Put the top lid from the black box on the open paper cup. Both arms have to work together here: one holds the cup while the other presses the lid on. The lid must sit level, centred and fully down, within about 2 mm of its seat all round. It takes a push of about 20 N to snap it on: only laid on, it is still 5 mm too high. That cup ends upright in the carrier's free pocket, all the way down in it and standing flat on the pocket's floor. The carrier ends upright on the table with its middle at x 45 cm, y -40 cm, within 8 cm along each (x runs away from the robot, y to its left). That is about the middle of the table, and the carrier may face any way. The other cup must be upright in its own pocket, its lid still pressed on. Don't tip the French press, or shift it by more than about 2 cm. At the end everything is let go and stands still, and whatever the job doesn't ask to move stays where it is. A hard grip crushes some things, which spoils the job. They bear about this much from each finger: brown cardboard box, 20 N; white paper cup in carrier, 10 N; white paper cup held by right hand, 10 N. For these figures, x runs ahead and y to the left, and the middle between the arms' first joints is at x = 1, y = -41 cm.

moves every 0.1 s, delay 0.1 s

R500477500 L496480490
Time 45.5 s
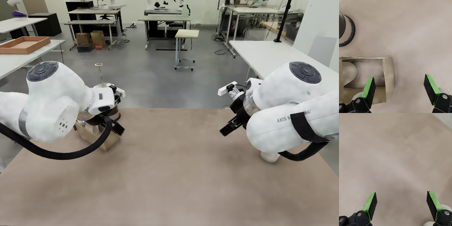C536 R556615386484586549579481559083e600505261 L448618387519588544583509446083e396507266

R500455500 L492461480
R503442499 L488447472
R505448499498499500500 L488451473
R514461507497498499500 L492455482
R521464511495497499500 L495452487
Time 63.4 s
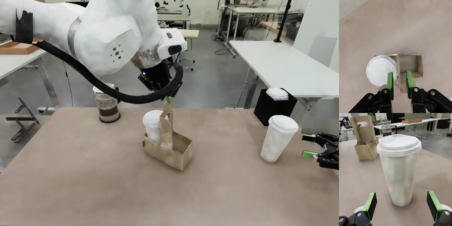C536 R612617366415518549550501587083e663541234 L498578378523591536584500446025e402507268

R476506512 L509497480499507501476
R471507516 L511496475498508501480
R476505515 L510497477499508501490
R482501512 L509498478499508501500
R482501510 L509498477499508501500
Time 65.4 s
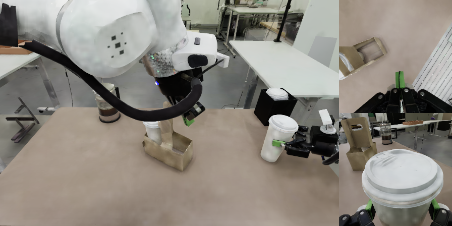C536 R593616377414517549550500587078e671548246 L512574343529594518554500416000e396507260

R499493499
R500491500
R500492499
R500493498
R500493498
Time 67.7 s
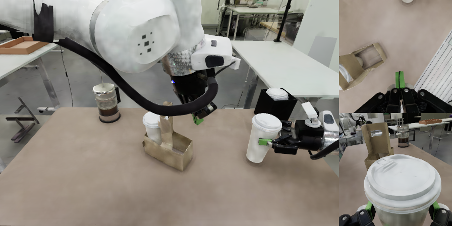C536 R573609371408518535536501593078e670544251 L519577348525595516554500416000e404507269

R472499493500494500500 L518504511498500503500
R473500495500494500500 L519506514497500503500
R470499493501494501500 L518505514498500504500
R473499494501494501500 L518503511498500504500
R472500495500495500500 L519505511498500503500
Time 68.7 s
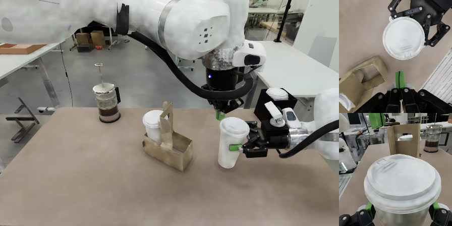C536 R544608363403518513513501599078e671545272 L537583359516598510554500416000e423514290

R485500499 L504504502
R490502499500498501500 L501506500
R491504498500498501500 L500508499
R487505497500497500500 L500510499
R489504500 L500508500
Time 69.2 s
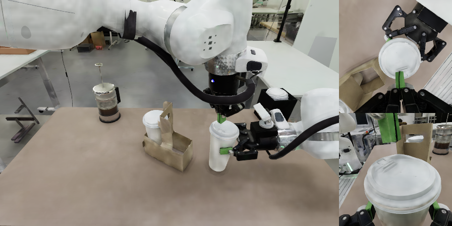C536 R536609361402518507508501600078e670547280 L539587360514599509554500416000e425515292

R495504501 L500506500
R500507501 L500507500
R500507501 L500508500
R498507501501499501500 L499508500
R498507501 L499507500
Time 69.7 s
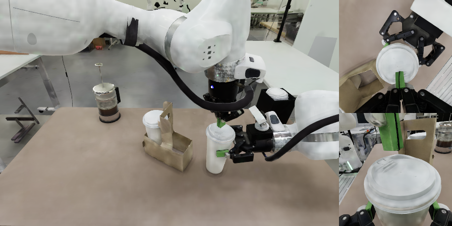C536 R534612361402518506507501600078e670548283 L539591360514599509554500416000e425515293

R499505502 L499504500
hold
hold
hold
L500503500
L501507501
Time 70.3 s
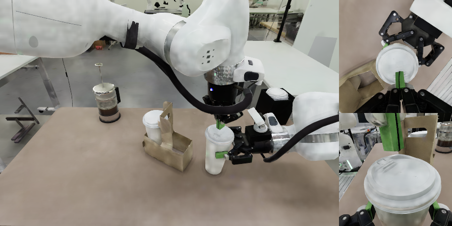C536 R534613361402518506506500600078e670549285 L539592360514599509554500416000e426515293

L501510502
L502510503
L501509502
L502508501
L501508500
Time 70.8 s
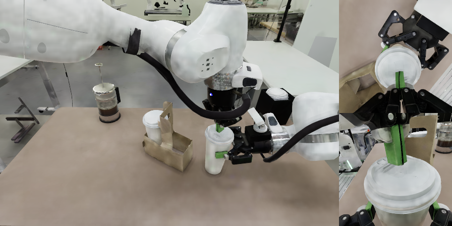C536 R534613361402518506506500600078e670549285 L539597361514599509554500416000e426516294

L500508500
L499508500
L499509500
L498511499
L499511499
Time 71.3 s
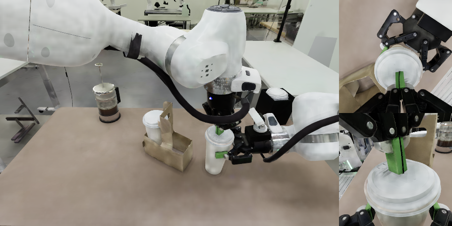C536 R534614361402518506506500600078e670549285 L539599361515598509554500416000e427516294

L498514499
L497516499
L496518498
L496520498
L500500500500500500500
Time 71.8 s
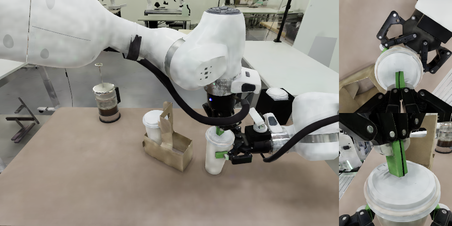C536 R534614361402518506506500600078e670549285 L540599361516598510554500416000e426516294

hold
hold
hold
hold
L500487496
L500472493
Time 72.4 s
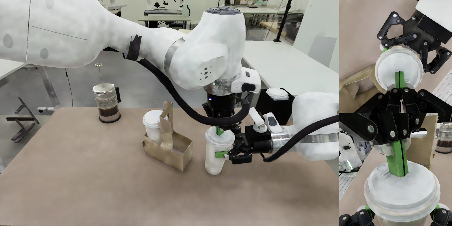C536 R534613361402518506506500600078e670549285 L540599361516598510554500416000e426516293

L499461490
R500490500 L492460486501498499500
R500480500 L488463485502496498500
R501470500 L477472484504494496500
R501469499 L471482484504492496500
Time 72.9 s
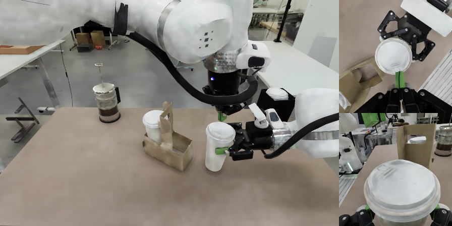C536 R533608361402518506506500600078e670548283 L536580356517598514557501418000e420512286

R500471499 L472492487504493496500
R499474499 L473492488505493495500
R499474500 L471491488505492494500
R498472501 L465493486506491495500
R494476502 L466492486506491495500
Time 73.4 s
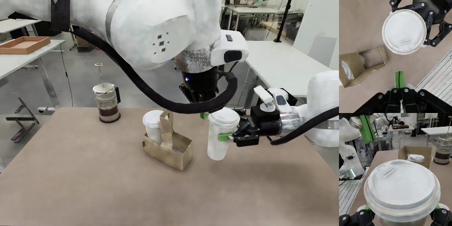C536 R533593361402518506506500600078e669542275 L521574350522594525569503428000e405507269

R490481503 L468493487506491495500
R487483504 L467493488506491495500
R483488507 L467493487506491495500
R479493507 L467492487506491495500
R476496508 L467493488506491495500
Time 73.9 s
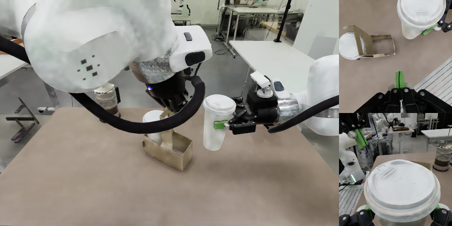C536 R527584362402518506506500600078e666540277 L504569343526589538580502440000e389510250

R474497509 L467492488506491496500
R473499510 L468492487507491496500
R472501510 L468492487507491496500
R469501511 L480497493504494497500
R466501512 L493501498
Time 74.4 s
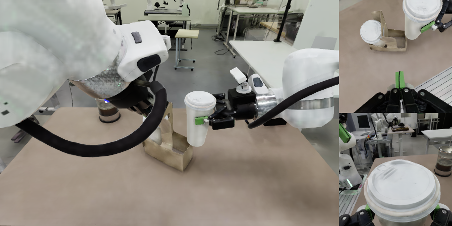C536 R514583366402518506506501600078e662540292 L488565337526582551589500454000e377518232

R474501509 L503502502
R480503508 L502500502
R485504507
R490508504
R493511502
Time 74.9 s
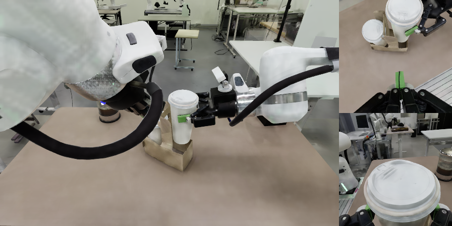C536 R503584370402518506506501600078e656543305 L488565338526582551589500455000e376519231

R500514501
R502516502
R500520500
R498521501
R498523501
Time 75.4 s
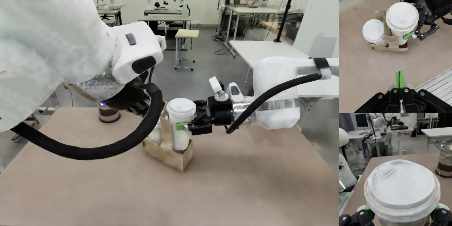C536 R502593370402518506506501600078e656549310 L488565338526582551589500455000e376519231

R499524501e503524513
R499525501e503526514
R498524501
R498518501
R498513502
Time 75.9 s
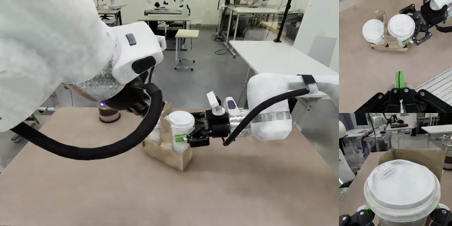C536 R502605370402518506506501600078e657559316 L488565338526582551589500455000e376519231

R498512502
R499513501
R498511502
R499508502
R499508501
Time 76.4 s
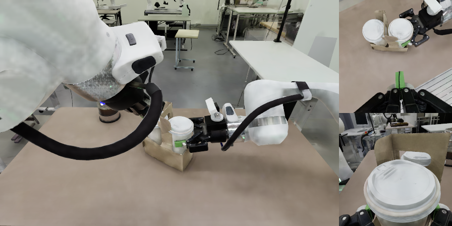C536 R502610370402518506506501600078e657563318 L488565338526582551589500455000e376519231

R499508501
R499509501
R498507501
R498504501
R499502501
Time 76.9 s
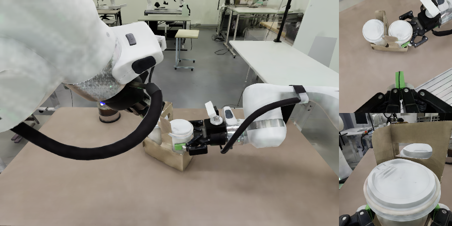C536 R502613370402518506506501600078e657565319 L488565338526582551589500455000e376519231

hold
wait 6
R499500500500500500505
R499500500500500500505
hold
hold
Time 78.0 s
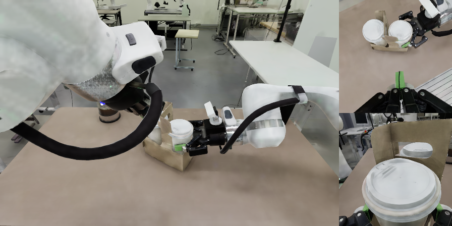C536 R501614370402518506506501600083e657565318 L488565338526582551589500455000e376519231

R511500500
R522500499
R531497497
R531494496
R527479496
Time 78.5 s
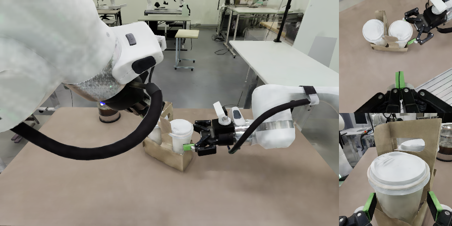C536 R510613370402518506507500600083e661560311 L488565338526582551589500455000e376519231

R526467496
R528459496
R530461495
R517477496e506486472
R505495496e503499491
